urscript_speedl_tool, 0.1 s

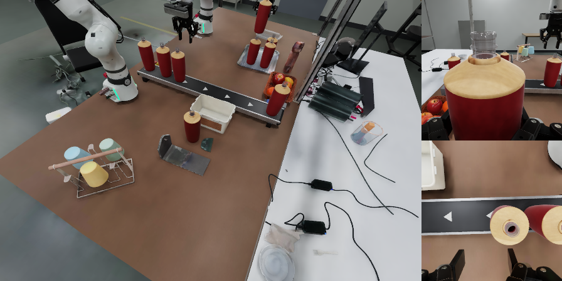R -111 459 1007, -3 100 -4, -91 -1 42, 60. L 372 430 1362, -35 26 -90, -93 1 37, 78. Camera 772, 5 81 59, 100 -6 0

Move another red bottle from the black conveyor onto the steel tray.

speedl(in_tool([0.059, 0.084, 0.025, 0.00, 0.00, 0.00]), a=5) # right
rq_move(82) # right
speedl(in_tool([-0.044, 0.000, -0.133, 0.00, 0.00, 0.00]), a=5) # left
rq_move(146) # left
